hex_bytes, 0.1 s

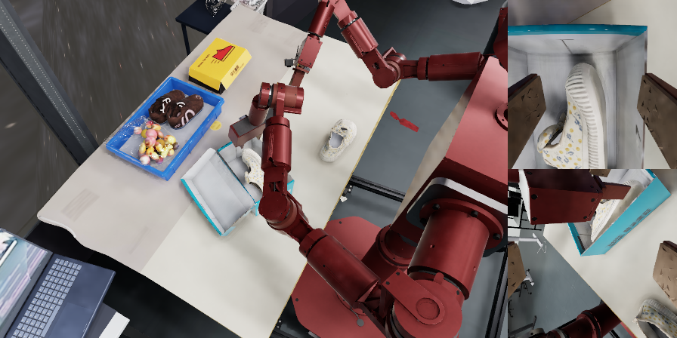R 108 796 767, -37 66 -65, 2 71 71, 74. L -19 932 685, -14 96 23, 83 -1 55, 54. Camera 1062, 0 85 53, 100 1 0

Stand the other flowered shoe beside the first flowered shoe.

8008008008008008000007E381A8498017F97FF45E
